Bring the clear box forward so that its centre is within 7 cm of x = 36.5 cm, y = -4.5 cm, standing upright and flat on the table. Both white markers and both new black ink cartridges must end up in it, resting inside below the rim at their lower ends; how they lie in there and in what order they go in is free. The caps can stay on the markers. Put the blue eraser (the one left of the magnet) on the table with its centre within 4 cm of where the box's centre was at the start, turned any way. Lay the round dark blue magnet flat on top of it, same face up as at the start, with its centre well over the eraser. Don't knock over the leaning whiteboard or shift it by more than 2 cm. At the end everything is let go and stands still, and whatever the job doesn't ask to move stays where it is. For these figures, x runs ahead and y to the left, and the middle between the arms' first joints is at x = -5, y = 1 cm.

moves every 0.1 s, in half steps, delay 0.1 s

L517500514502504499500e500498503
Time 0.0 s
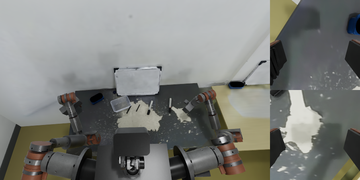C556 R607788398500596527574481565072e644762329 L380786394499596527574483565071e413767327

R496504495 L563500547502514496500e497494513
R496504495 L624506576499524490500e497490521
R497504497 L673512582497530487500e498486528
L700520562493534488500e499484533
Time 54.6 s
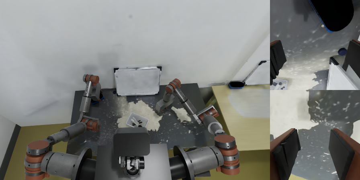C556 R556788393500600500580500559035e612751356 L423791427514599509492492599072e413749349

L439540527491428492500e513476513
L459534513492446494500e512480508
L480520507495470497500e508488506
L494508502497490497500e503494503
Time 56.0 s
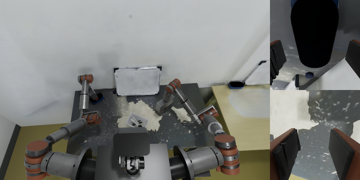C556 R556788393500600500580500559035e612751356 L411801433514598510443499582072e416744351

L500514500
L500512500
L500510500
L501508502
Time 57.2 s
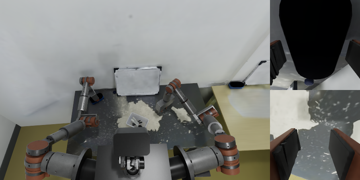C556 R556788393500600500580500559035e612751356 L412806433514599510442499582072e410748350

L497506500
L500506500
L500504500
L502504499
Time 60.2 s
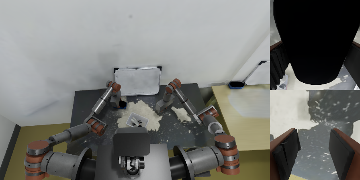C556 R556788393500600500580500559035e612751356 L466807416518598497516500599060e425746347

hold
hold
hold
L500500500500502500514
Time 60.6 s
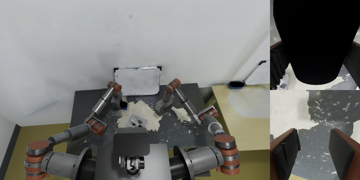C556 R556788393500600500580500559035e612751356 L467807416518598497517500599060e425746347

L500502500500502500512
hold
Le485500507
Le485500507
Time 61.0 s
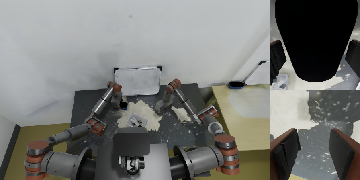C556 R556788393500600500580500559035e612751356 L467807416518598497517500599072e425746347

hold
hold
hold
hold
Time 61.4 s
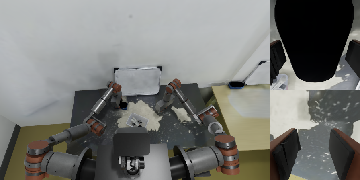C556 R556788393500600500580500559035e612751356 L466807416517598498517499599072e423746348

hold
hold
hold
hold
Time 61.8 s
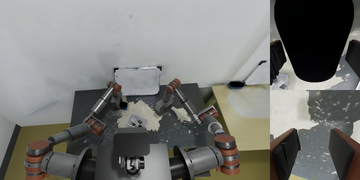C556 R556788393500600500580500559035e612751356 L467807416517598498517499598072e423746348

L497482500e503496503
L490450501e504490505
L490444503e505490506
L495472504e504494505
L501496502
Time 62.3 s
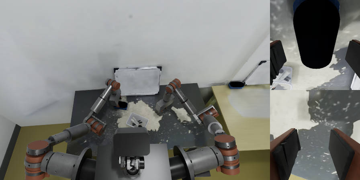C556 R556788393500600500580500559035e612751356 L465800416517598497517500599072e424745349

L500500500
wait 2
L501500504499496496500e497502500
L500498516500484482500e492510494
L491496533501470467500e483524486
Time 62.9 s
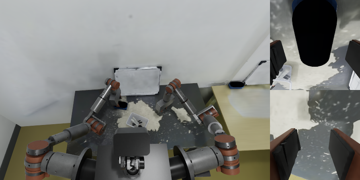C556 R556788393500600500580500559035e612751356 L465799417521598498514499599072e423746348

L475492547502458459500e477530482
L452486558507450455500e475534477
L433484564508448457500e475534474
L418486558508450462500e478528477
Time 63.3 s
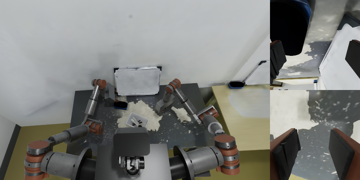C556 R556788393500600500580500559035e612751356 L459796429549586514480495598072e419751344

L422486544505460472500e483522480
L448492525503476485500e489512491
L479498510500490494500e496506495
hold
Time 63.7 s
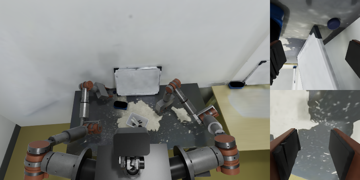C556 R556788393500600500580500559035e612751356 L445794437557576530456498590072e416755341

hold
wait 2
L496508514502494496500e499502498
L486530543505480488500e495504497
L478544560506470482500e495504497
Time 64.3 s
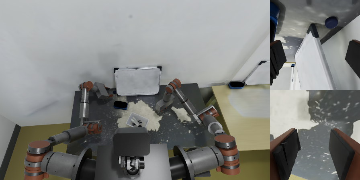C556 R556788393500600500580500559035e612751356 L445795441558573535451497587072e415756341

L479538544504476486500e496502498
L490516513500490494500e497502500
L498504501
hold
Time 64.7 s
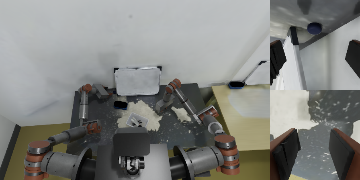C556 R556788393500600500580500559035e612751356 L441801448559568544440500580072e415757340

hold
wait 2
L501502502500500500468
L501502502500500500468
L501502502500500500488
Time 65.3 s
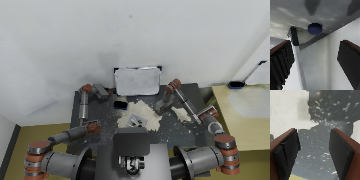C556 R556788393500600500580500559035e612751356 L442802448559568544440500580048e414757340

Le482508500
Le480508498
hold
hold
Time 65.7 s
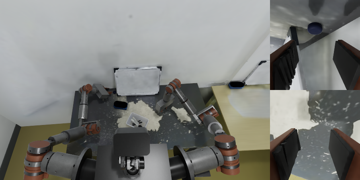C556 R556788393500600500580500559035e612751356 L442802448559568544440500580041e412757340

hold
hold
L510514512500498500500e501496504
L535542536500490500500e512484514
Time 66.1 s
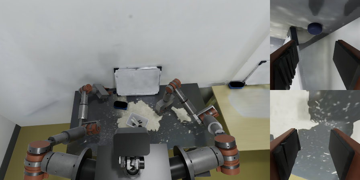C556 R556788393500600500580500559035e612751356 L442802448559568544439500580041e413757340

L554564543498486501500e518478516
L547550528498490501500e514482514
L521520509e508494504
L504502502
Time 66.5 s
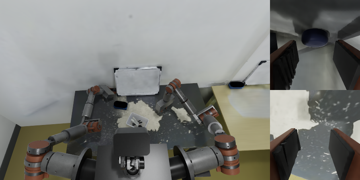C556 R556788393500600500580500559035e612751356 L451813455555568549433500574041e415754343

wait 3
L500502500
L500504500
L500504500
L498504501e480510498
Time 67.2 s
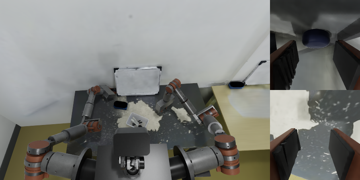C556 R556788393500600500580500559035e612751356 L451813455554568549433500574041e415754343

Le482508500
hold
hold
hold
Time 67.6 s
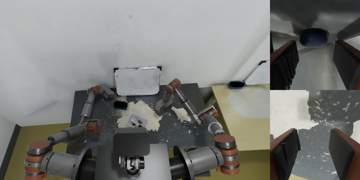C556 R556788393500600500580500559035e612751356 L451813456554568549433500574041e413754344

L500500500500500500482
L502502499500500500482
L500502500500500500491
L500500500500500500491e492504499
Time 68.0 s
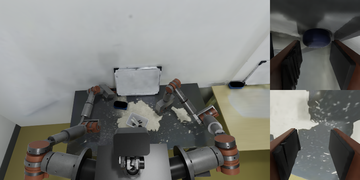C556 R556788393500600500580500559035e612751356 L451813456554568549433500574033e413754343

L500500500500500500491
hold
hold
hold
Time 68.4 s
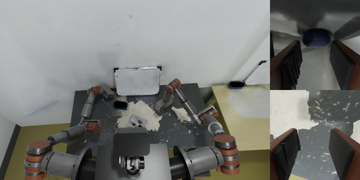C556 R556788393500600500580500559035e612751356 L451813456554568549433500574033e412755343

hold
L495492497e499504496
L484470487502502499490e497512487
L468446472500504497490e492522478
L457434458499506498490e491526474
L453434453e491526471
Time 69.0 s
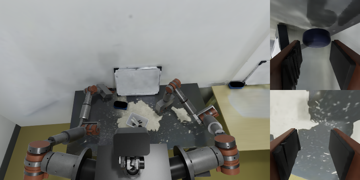C556 R556788393500600500580500559035e612751356 L446804451556568547435501576033e411758340

L459446454501504502490e494522474
L475468467e494514484
L491488489e496506493
L499498498
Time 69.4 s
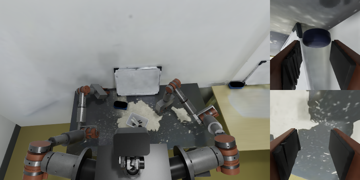C556 R556788393500600500580500559035e612751356 L439795443557568546437500578033e410762336

hold
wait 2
L516496494500508500490e494500502
L558488475503530500490e479500510
L597486445504552502490e463498515
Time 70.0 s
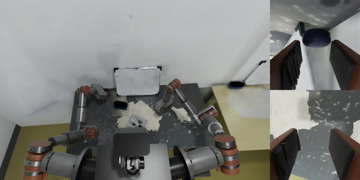C556 R556788393500600500580500559035e612751356 L442794442560568542442500582033e408762336

L613494413501564502490e454498520
L600504395498566501490e454496520
L571512398497558503490e462494516
L542512428498536501490e476496509
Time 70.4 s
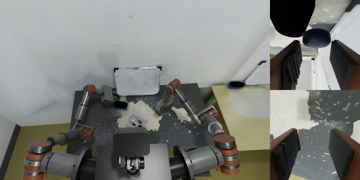C556 R556788393500600500580500559035e612751356 L464793422573568511485499599033e400761340

L511506473498512501490e488500502
L500502494
hold
hold
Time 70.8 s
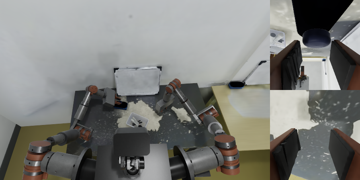C556 R556788393500600500580500559035e612751356 L467795416573569502496500600033e397761341

hold
L503510500e500500500
L506530500e502504496
L504534499500500497490e503504495
L504516499e502502496
hold
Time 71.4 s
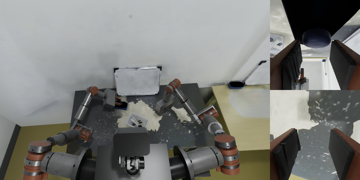C556 R556788393500600500580500559035e612751356 L468799416573568503496500600033e397761340

hold
hold
hold
L500502500500500500518
L500504500500500500518
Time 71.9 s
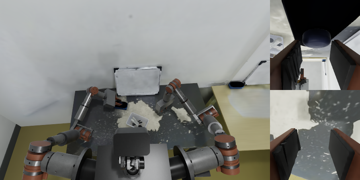C556 R556788393500600500580500559035e612751356 L468800416573568503496500600038e397762340

L500502500500500500505
hold
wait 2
L483460501e491494508
L450388500e475484521
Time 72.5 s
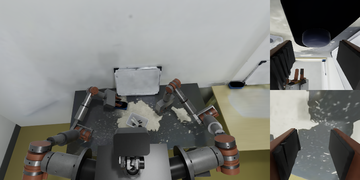C556 R556788393500600500580500559035e612751356 L468799415573568502497501600050e397761340

L445380499e474482522
L473442502e486490512
L496490501
hold
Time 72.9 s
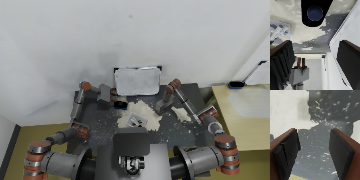C556 R556788393500600500580500559035e612751356 L460781416573568503496500600050e393759343

hold
hold
hold
hold
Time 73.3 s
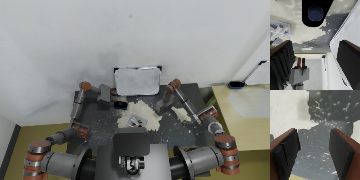C556 R556788393500600500580500559035e612751356 L460781416573568503496500600050e393759343

hold
hold
hold
hold
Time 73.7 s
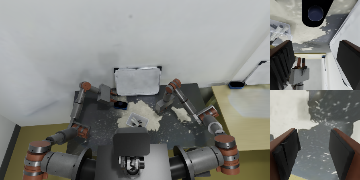C556 R556788393500600500580500559035e612751356 L460781416573568503496500600050e393759343

hold
hold
hold
hold
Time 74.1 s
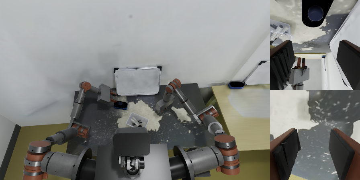C556 R556788393500600500580500559035e612751356 L460781416573568503496500600050e393759343

done
